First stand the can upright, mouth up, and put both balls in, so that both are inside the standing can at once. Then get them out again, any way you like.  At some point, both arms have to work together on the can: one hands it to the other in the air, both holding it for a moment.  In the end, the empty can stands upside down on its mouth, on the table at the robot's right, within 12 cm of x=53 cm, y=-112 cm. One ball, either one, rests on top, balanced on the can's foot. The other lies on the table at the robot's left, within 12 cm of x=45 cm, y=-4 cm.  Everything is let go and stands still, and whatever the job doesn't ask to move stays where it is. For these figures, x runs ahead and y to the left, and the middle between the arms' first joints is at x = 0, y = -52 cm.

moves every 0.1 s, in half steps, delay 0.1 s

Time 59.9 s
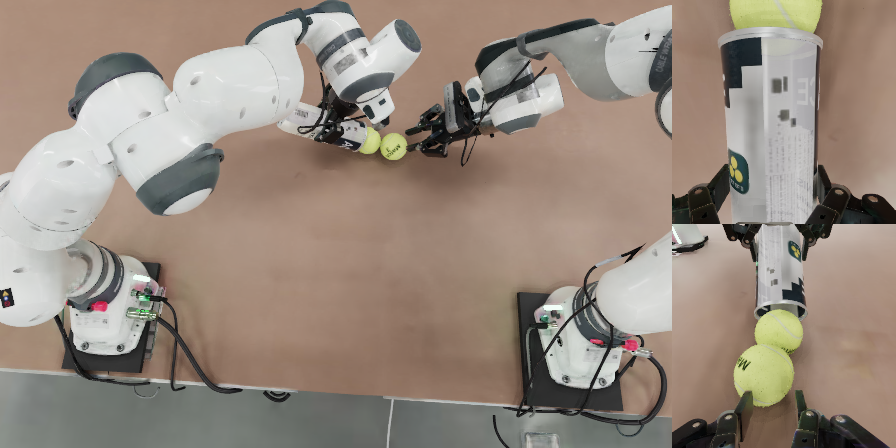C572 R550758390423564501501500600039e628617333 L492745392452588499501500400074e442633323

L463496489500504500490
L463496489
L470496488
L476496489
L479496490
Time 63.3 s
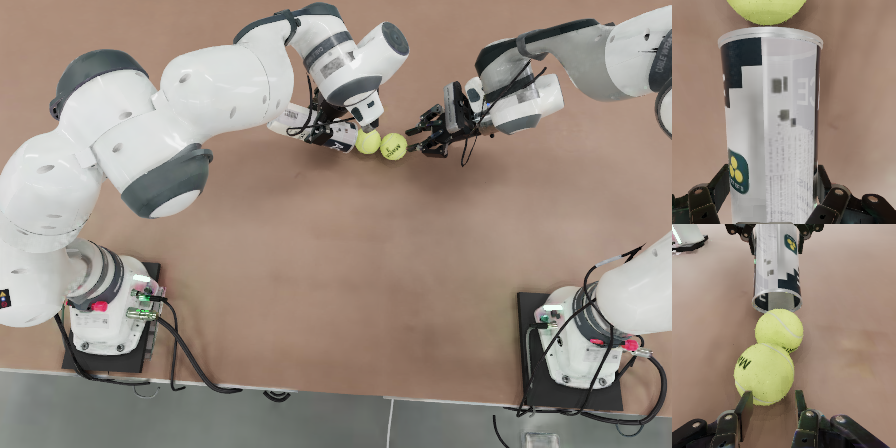C572 R550758390423564501501500600039e628617333 L487745391452588501499500400074e440629321

R510486500498502498500 L500488502504508503490
R520474500497506493500 L501476504507514505490
R536452501494510489500 L500458510514524511490
R549436497493512484500 L499440516519532516490
R556418496491514480500 L498426520525538519490
R560408497492516476500 L500416522529542522490
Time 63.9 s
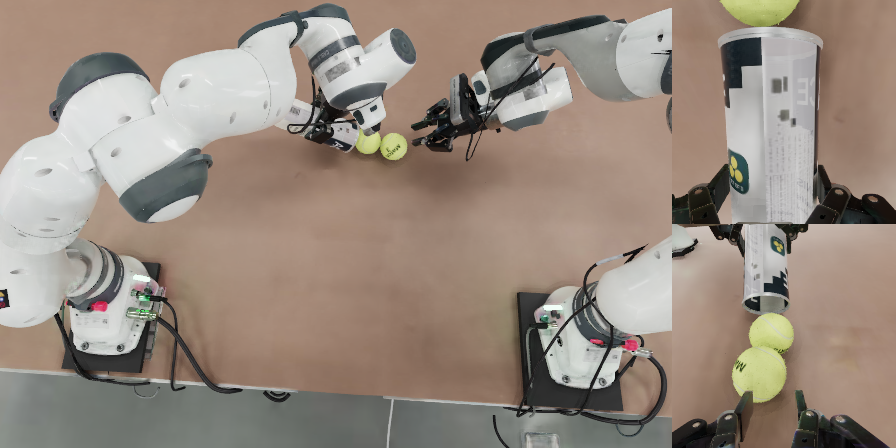C572 R555750392426567504509504600039e629611325 L488740393448585512486506401074e440628318

R555402500493516474500 L502418525529544522490
R550400503493516474500 L503422525529546522490
R545404508492516476540 L503432525529546522490
R543410512492518476540 L505440525527544521490
R535438509493512480540 L501458518519534516490
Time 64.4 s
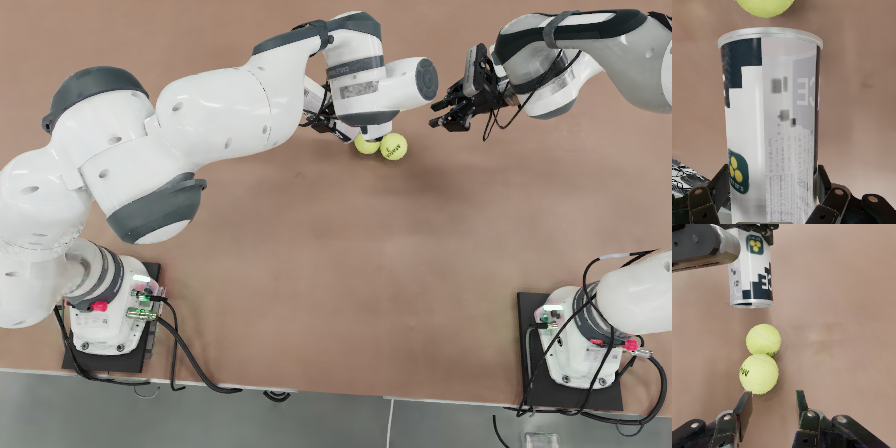C572 R562733394436576508521508598046e631603309 L492728397444574537462517409074e440626312

R535442510493512480532 L509464520520534514490
R536440513493512480520 L513464527521538516490
R531454510495510485509 L512470523518534512490
R528442511495510485500 L520474522518536512490
R530434514493510482500 L530474526520540514490
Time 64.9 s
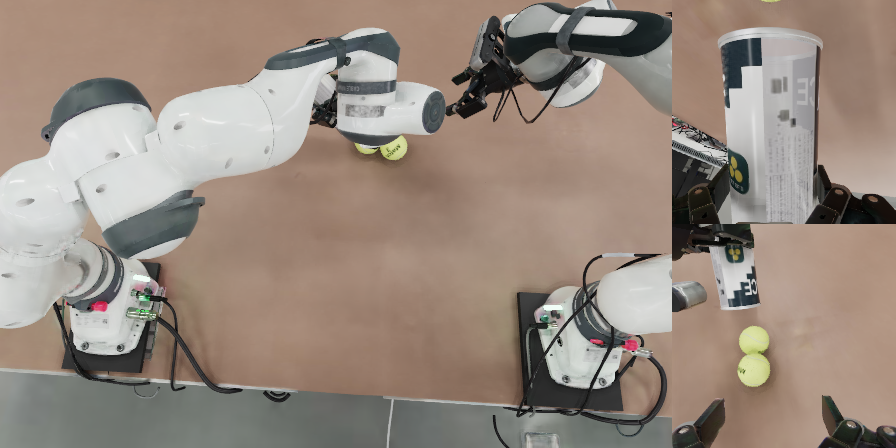C572 R567720397445583511532509594084e633599298 L495721401446563555444522420074e441625307

R526446511493508484500 L524478523518534512490
R527434517493510484500 L532480524520536514490
R531428522491512484500 L540482528521540516490e501500484
R528442524492510486500 L536488525518534513490e502500488
R527434527493512484500 L544494526518536513490
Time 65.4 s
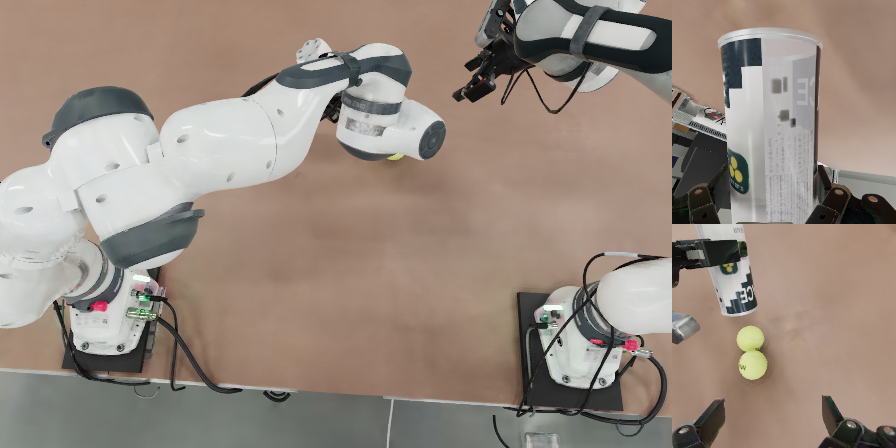C572 R571706399454588511541510590084e635597290 L502716406453550573427525436074e442626304

R529430530491512480500 L554496528519540516490
R525444527491510482500 L547498521516536513490
R517434532491512480500 L553498522519538516490
R512430537490516478500 L560494525521542518490
R496428542487520473500 L571492532525548519490
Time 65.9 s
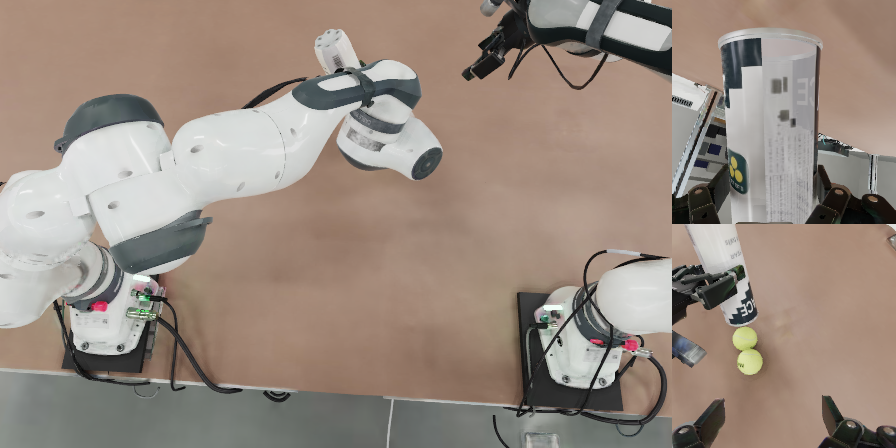C572 R573695402462592511550510586084e635597287 L509715410463540584416524452074e444628303

R481426547487522473500 L575492532527550521490
R462438552487522473500 L575492532527550521490
R446454559487522473500 L576494530527550519490
R431472565485520473500 L576494528527548519490
R420486571484520475500 L576494526525548517490
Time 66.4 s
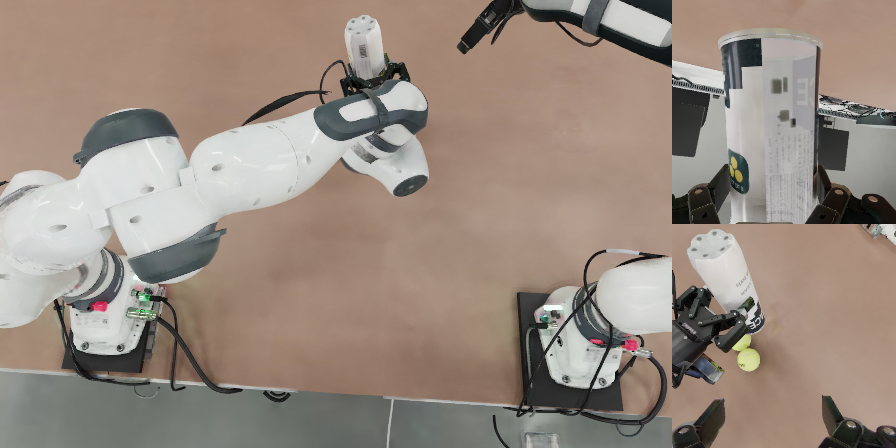C572 R567679405481598509565506576084e633598292 L523712418486520597403515483074e447633302

R433498565487514481500 L560498517518538512490e513520494
R433504563488512486500 L558498515517536509490
R440508558490512486500 L559498513515534509490
R443506555490510486500 L558498515515534509490
R455504547494508489500 L547502511509526506490
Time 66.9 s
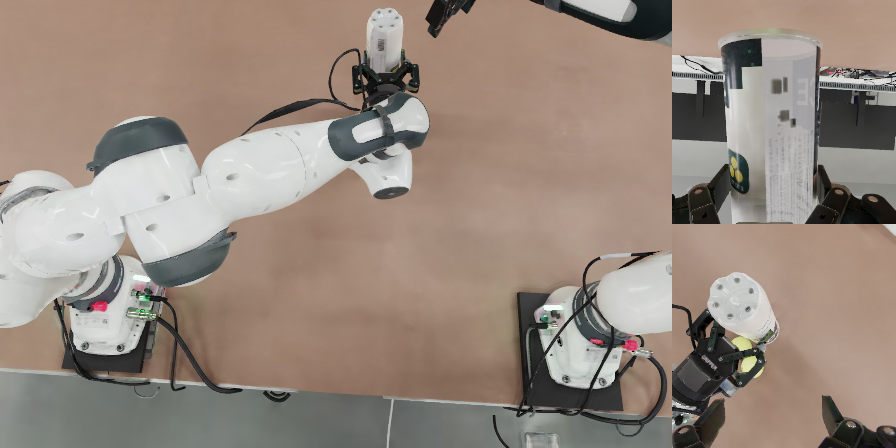C572 R555677410491600504573503568084e629602307 L532710422503508600400506503074e450637301

R461506546494506491500 L541506510508524503490
R470506543496506491500 L540508505508522503490
R474508542496506491500 L538506505508522503490
R476508540498504491500 L534508504506522503490
R479510539498504491500 L532510504504520503490
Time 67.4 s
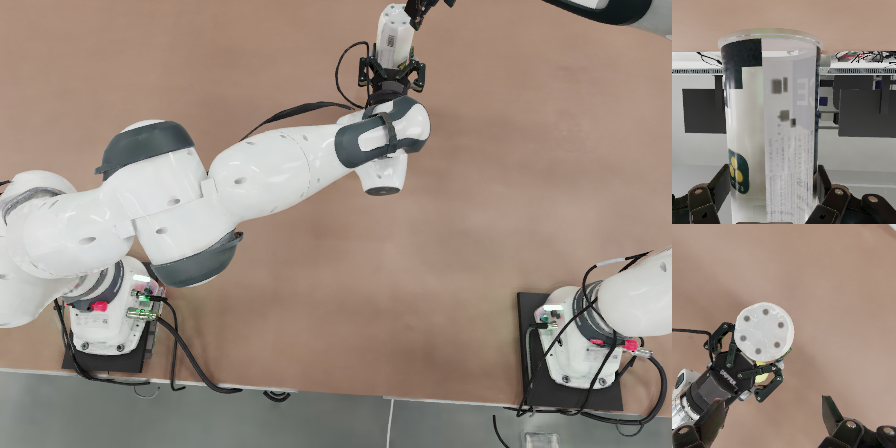C572 R548676412495600502575502566084e625606315 L536709424511503599401502511074e451639301

R481510537497504493500 L528510501502518502490
R483510538497504493500 L528510501502518502490
R485512538497504493500 L528510501502518502490
R489512537497504493500 L524510500502516502490
R495514536499502494500 L518512499500514500490
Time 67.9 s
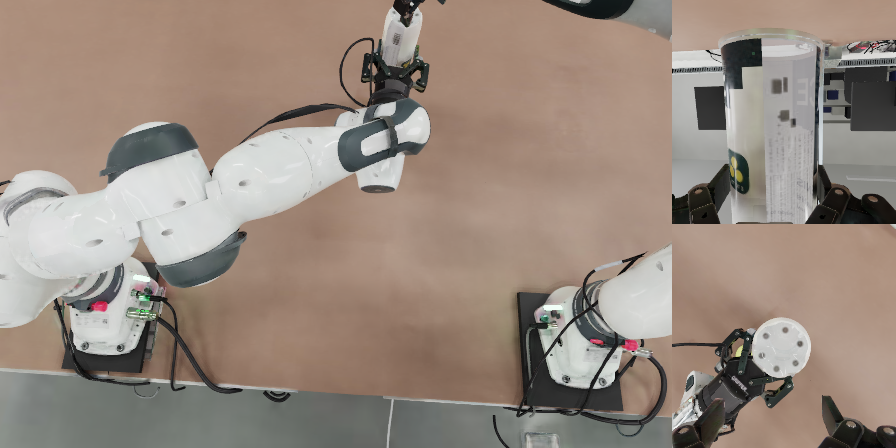C572 R544676412498600501577501564084e623609319 L539708426516500599401499516074e452640302

R500514535 L517514497498512500490
R504514533 L515514495498512500490
R507514530 L515514495496512499490
R507514530 L513512496496510499490
R503514527 L509510496498508500490
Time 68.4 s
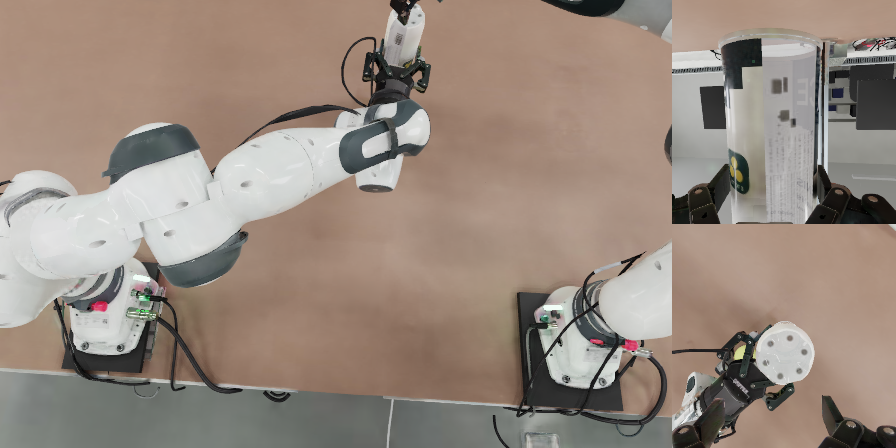C572 R544676414500600501577500564084e621611321 L541709426519500598402498519074e452641302

R498510520 L505506497
R498504512 L503504494
R497498504 L501502494
R500494498 L499500496
R503492494 L496498499
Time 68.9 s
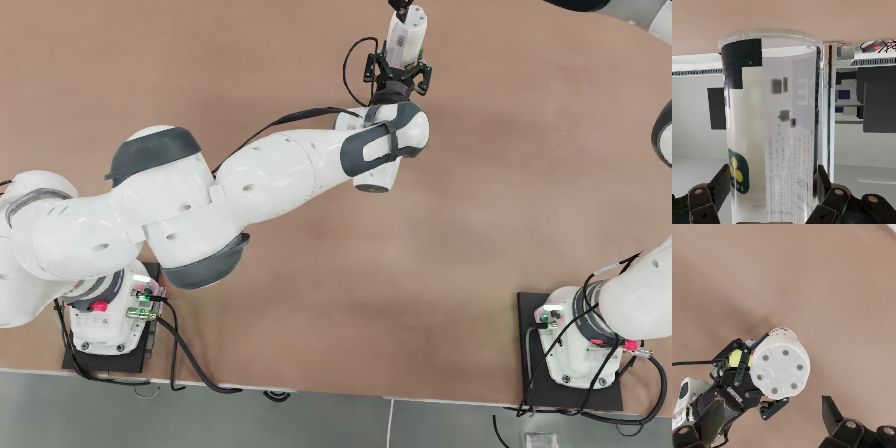C572 R544678417500600500577500563084e620613325 L542710425522500597403499522074e453642301

R505496495 L494498501
R507498495 L493500503
R507500495 L494500501
R505500495 L496502499
R505500495 L496502499
R505500495 L496502499
R505500495 L496502499
R505500495 L496502499
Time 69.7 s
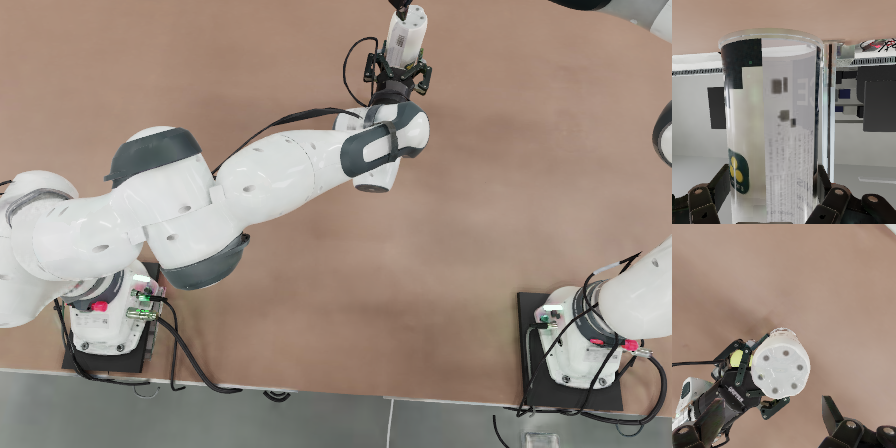C572 R544677417500600500577500563084e620613325 L542710425522500597403499522074e453642301

R505502497
hold
hold
hold
R497500504
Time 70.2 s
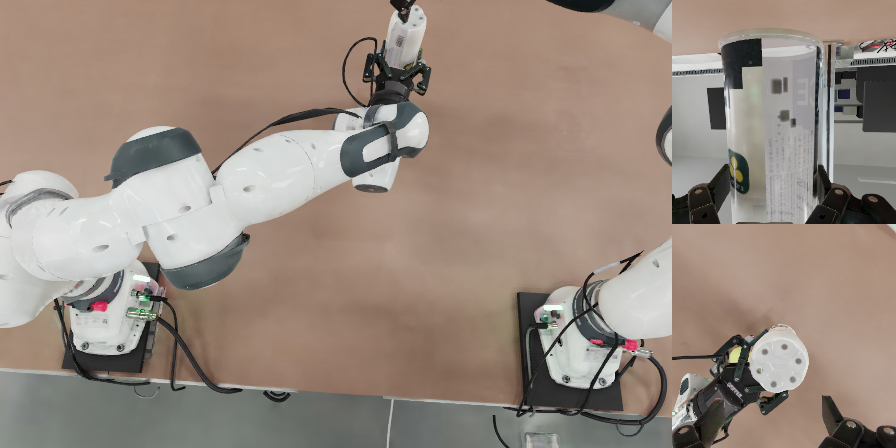C572 R545678416501600500577499563084e621612324 L541710426522500598402498522074e453642301

R497500504
R495500503
R492510511
R487522518
R480542529
R477562538
R477580536
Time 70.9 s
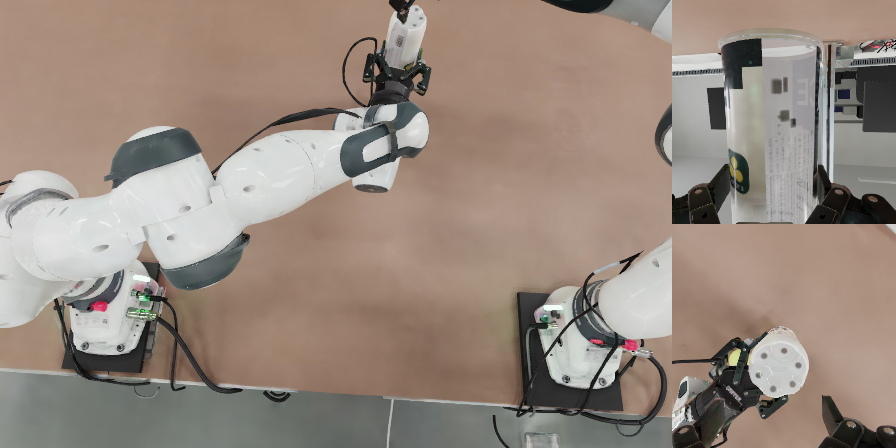C572 R544679418500600501577499563084e620613325 L541710425522500598402499522074e453642301

R478588531
R482588521
R488582512
R490566508
R493552505
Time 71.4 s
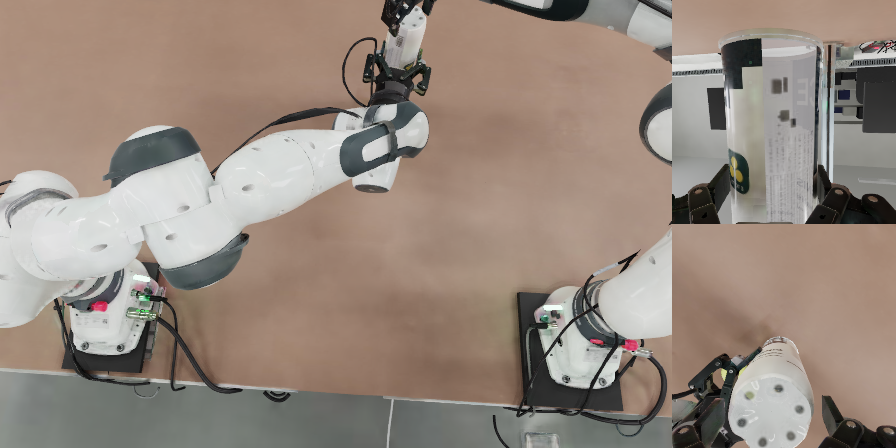C572 R542694421500600500577500564084e619617329 L541710425522500598402499522074e452641301

R493532505
R493518507
R495510507
R494506509
R494506509
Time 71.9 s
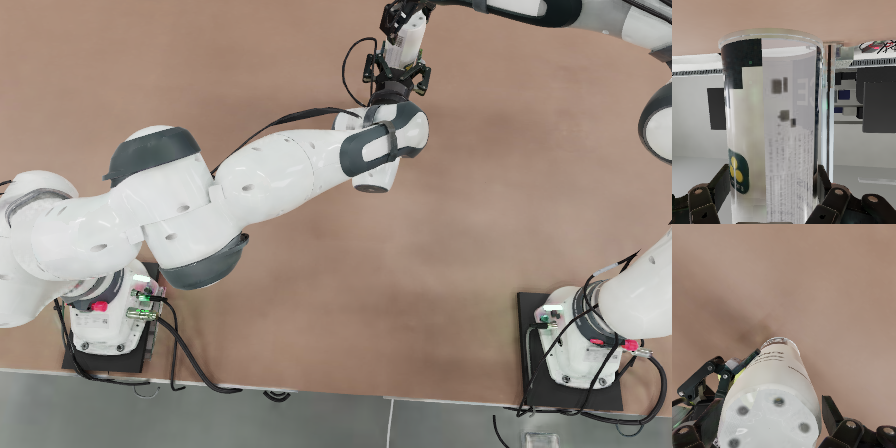C572 R542699421500600500577500564084e619617330 L541710425522500598402499522074e452641301

R494506509
R493506507500502500460
R493506505500500500460
R493504505500500500460
R497504506498500500460 L500496502
R497504506498500500460 L502496500
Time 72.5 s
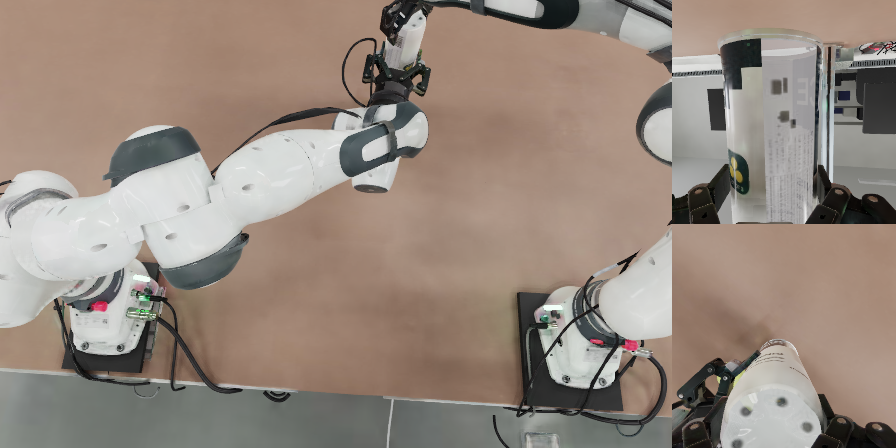C572 R541699421500600501577499564076e619617330 L541711425522501598402499522074e452641301

R499504506498500500460 L502494500
R499502504 L502494498
L504494499
L505492497
L505492497
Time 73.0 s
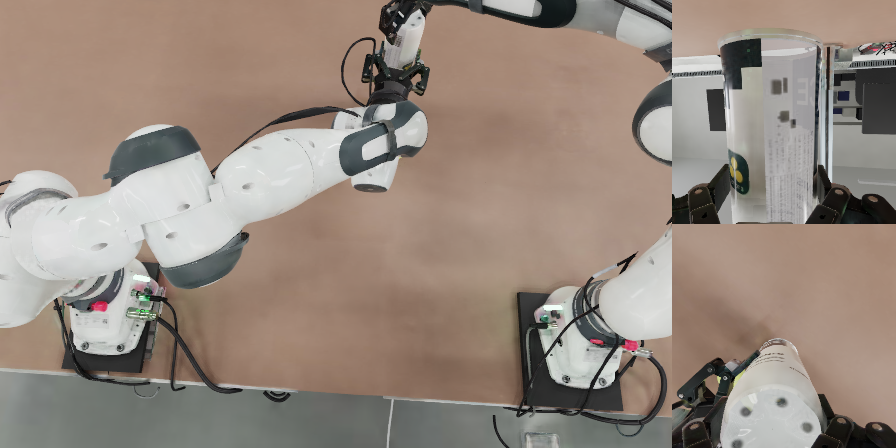C572 R541699422500600500577500564075e618618330 L541711426522501598402499522074e452641301

L505492497
L505492497
L505494497
L505494497
L505494497
L505494497
L505494497500500500514
R502504502 L505494497500500500512
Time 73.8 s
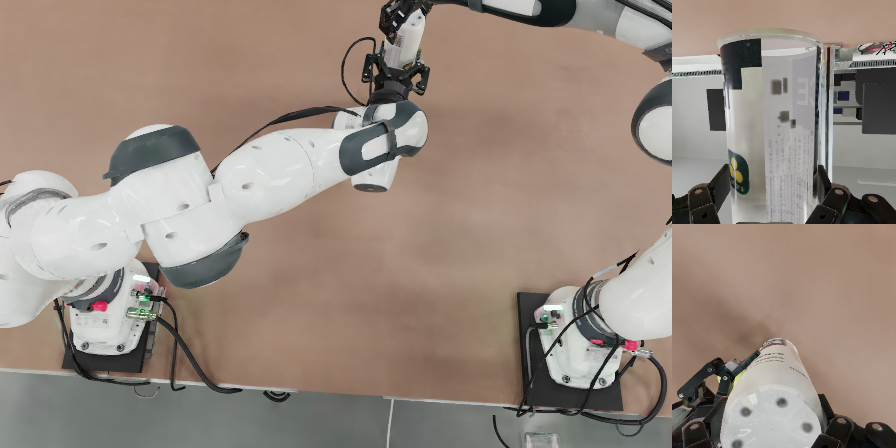C572 R541699422501600500577500564075e618618331 L541710426522501598402499522074e452641301

R502504502 L505496497500500500512
R500504502 L502500498500500500507
R496498499 L495514505
R493490495 L488522512
R493488495 L488524512
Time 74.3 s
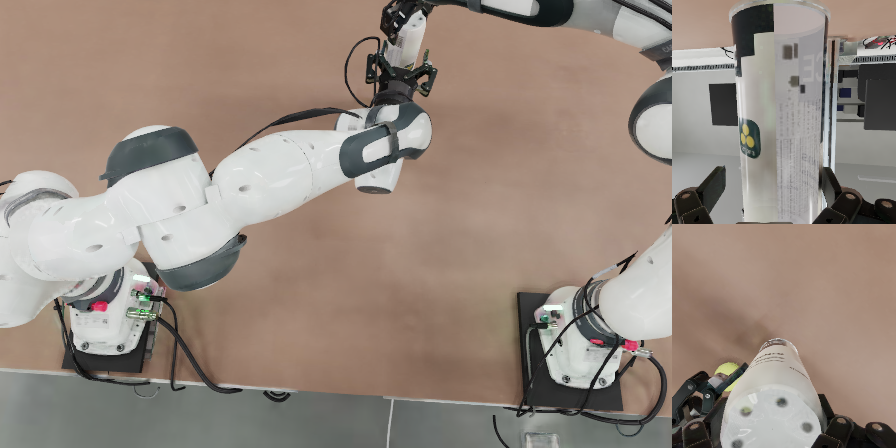C572 R542701423501600499578500563075e618619331 L543707424522499597403500522086e452641301

R495488493 L488524512
R498490491 L492522509
R501494492 L497518504
R505496493 L502510500
R511498508 L497502471
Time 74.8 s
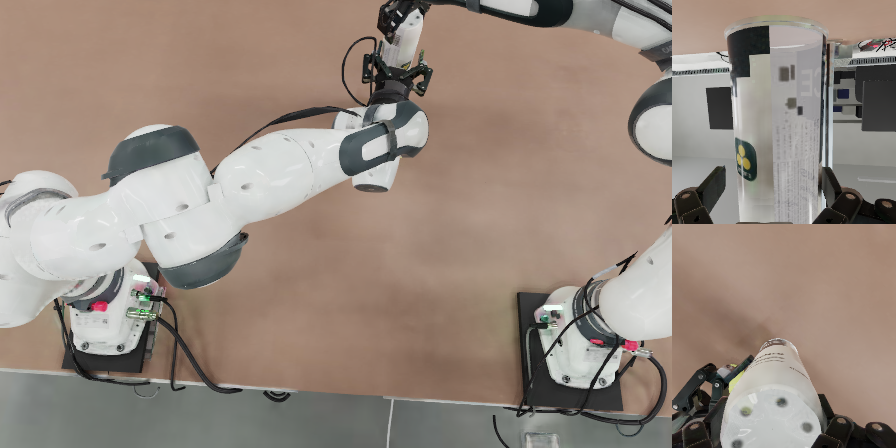C572 R540700423500600500577500564075e618619331 L541710425522500598402498522086e452641300

R516498523 L490496443
R536502537500504500490 L480500421488490490500
R551504552 L470504407479478482500
R574514540498508500490 L464502418474472477500
R589520525498508500490 L465502437471470478500
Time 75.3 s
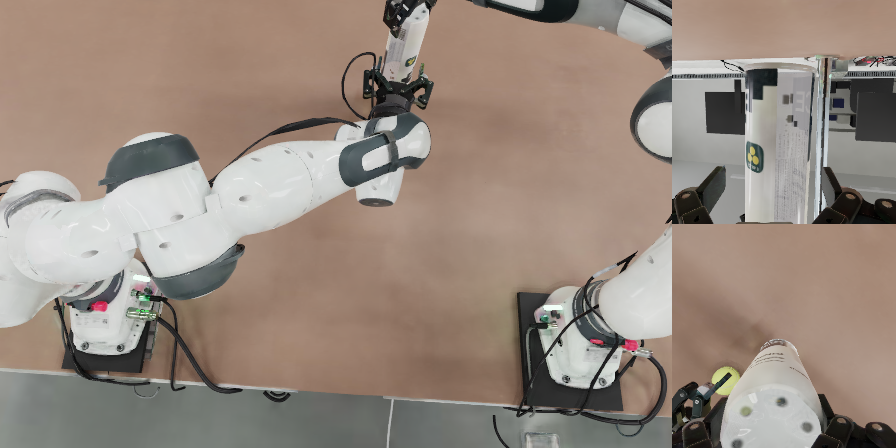C572 R544699426500600501579499561075e619619332 L541713416518505598402505518086e451640298

R578522508498506500490 L464498463475474483500
R583522491498506502490 L464502477475472483500
R588518478498508502490 L465508481473472483500
R580512472498506502490 L472508485476474485500
R589512470500508502490 L480506486476474485500
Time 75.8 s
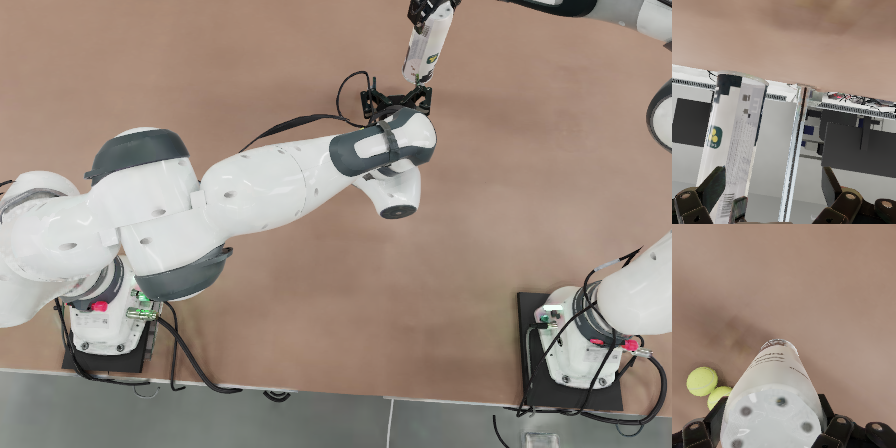C572 R558702430501600500584499555075e624616331 L537716409504520598402519500086e449635297

R593512468500508502490 L484506487475474483500
R581514468500508502490 L488504488478476486500
R587514467497508504490 L488504488476476485500
R591516468497508504490 L486506487475474483500
R580514472499506504490 L488504488478476486500
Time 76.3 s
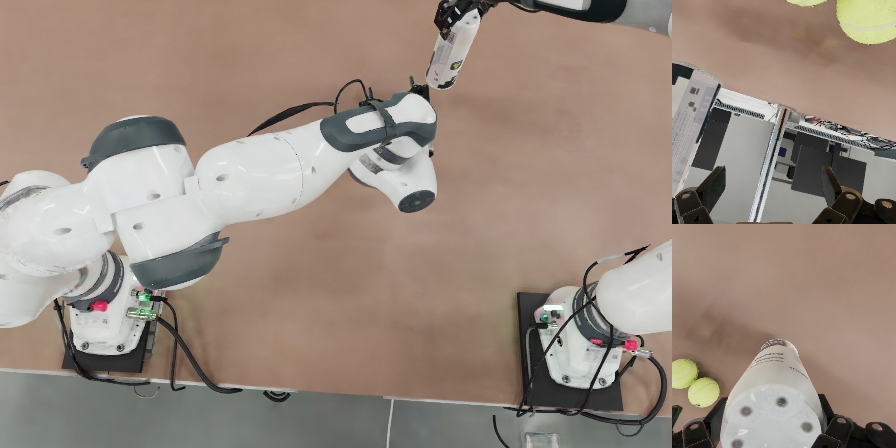C572 R573704427502600501587498549075e629610324 L534720407493535593406528483086e448634300

R586514473499508504490 L488504488476474485500
R589514472499510504490 L486508485474472485500
R578512472499508504490 L488506486478476488500
R583512471499508504490 L488508486476476485500
R587514471499508504490 L487510483474474485500
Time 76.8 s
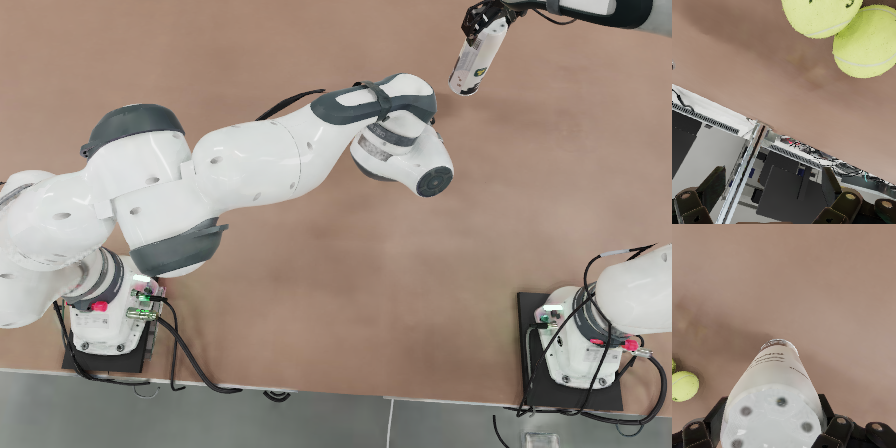C572 R588706425502600500591498542075e633606319 L533723405485550585413534465086e447633304

R576512473499508504490 L489508484476476487500
R582512473499508504490 L489508482476476487500
R587512471501510506490 L488510479474474485500
R574510473501508506490 L487508481476476487500
R580512472501508504490 L487508481474476485500
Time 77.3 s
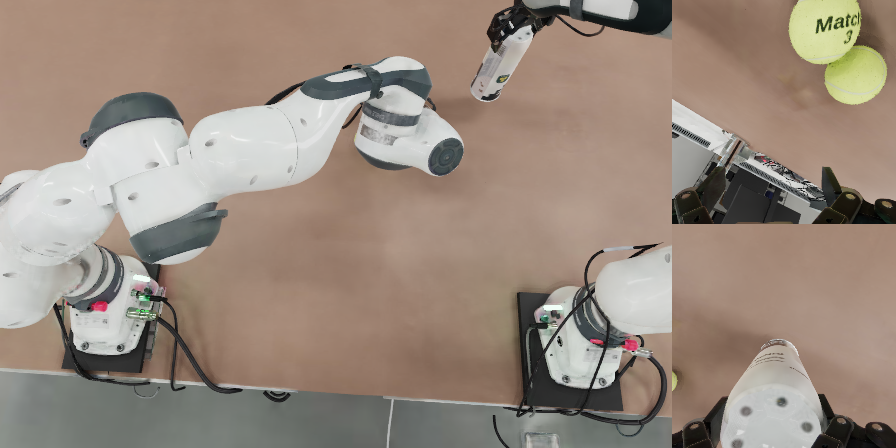C572 R604709422502600500594498534075e636604313 L531728403480565573424537446086e447633309

R585512471501508504490 L486510479472474485500
R572510473501508504490 L488508479476478487500
R578510474501508506490 L486508479474476487500
R584510473501510506490 L486510475472474485500
R574510475501508506490 L488508475474478487500
